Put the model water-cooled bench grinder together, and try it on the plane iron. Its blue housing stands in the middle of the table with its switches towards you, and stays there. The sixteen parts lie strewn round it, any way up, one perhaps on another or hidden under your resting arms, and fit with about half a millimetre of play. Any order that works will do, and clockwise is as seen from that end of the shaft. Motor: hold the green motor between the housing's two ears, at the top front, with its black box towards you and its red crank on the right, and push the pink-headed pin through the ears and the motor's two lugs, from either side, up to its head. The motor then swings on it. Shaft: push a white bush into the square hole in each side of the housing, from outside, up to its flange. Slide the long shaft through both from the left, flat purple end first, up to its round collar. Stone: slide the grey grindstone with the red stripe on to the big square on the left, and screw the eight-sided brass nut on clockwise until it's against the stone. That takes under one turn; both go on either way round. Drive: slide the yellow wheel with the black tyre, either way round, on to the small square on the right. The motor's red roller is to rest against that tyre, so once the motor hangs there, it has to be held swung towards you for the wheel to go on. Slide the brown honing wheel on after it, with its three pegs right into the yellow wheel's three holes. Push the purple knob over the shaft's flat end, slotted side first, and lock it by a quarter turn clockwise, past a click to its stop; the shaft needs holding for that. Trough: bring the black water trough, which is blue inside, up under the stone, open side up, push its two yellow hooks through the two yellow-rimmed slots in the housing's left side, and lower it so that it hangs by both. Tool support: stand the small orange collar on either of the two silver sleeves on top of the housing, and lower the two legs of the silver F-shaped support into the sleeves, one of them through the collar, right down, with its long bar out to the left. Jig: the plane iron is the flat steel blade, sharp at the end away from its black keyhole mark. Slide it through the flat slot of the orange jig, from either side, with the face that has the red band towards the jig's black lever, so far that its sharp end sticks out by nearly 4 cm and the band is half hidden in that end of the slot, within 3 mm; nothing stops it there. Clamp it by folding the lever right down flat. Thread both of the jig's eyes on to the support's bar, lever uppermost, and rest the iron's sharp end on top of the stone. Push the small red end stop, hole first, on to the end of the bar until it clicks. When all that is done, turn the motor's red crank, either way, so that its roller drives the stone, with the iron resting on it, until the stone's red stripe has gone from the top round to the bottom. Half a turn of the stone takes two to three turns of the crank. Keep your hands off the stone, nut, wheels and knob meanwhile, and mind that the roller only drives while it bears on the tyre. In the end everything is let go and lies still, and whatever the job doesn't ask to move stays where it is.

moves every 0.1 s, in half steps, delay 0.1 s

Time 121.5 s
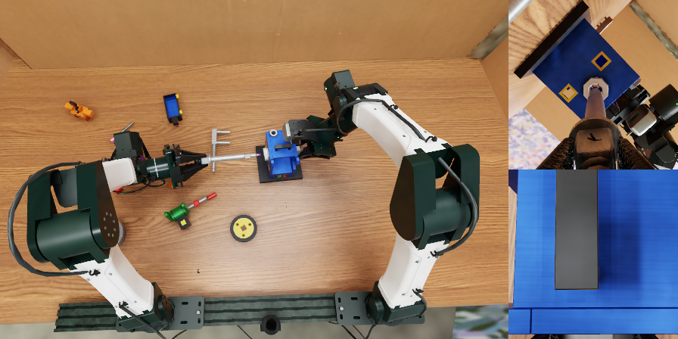C568 R530677332450587495490500600031 L469676326594519529493429570019

L512496496
L517498493
L522500486491500495490
L516500484489500494490
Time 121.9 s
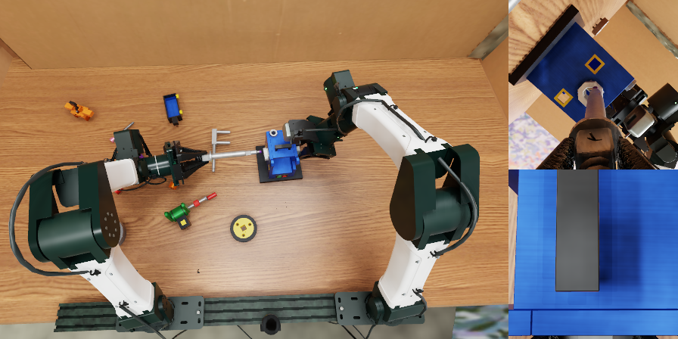C568 R529677332450587495490500600031 L470676327594518529493426567019

L512500483489500496490
L507498486492500497490
L507498486
L507496486
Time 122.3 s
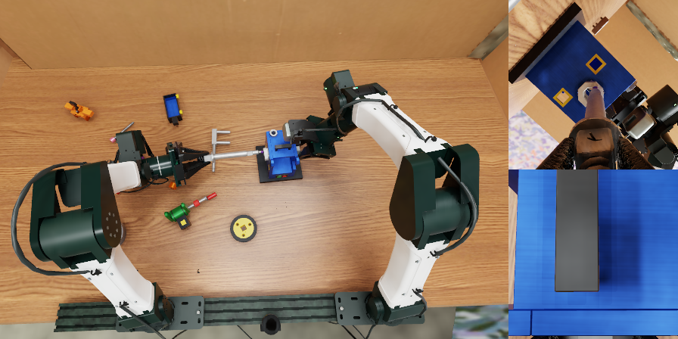C568 R529677332450587495490501600031 L471676327594517529492428569019

L507496486
L505494491
L503492497
L501494498
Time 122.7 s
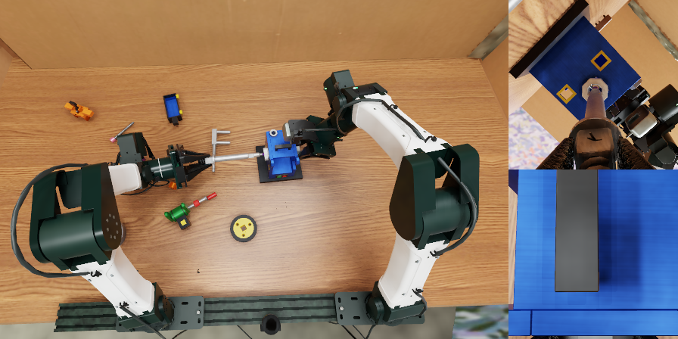C568 R529677332450587495490501600031 L471676326594517529491430571019

hold
hold
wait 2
L504500499
L506500500
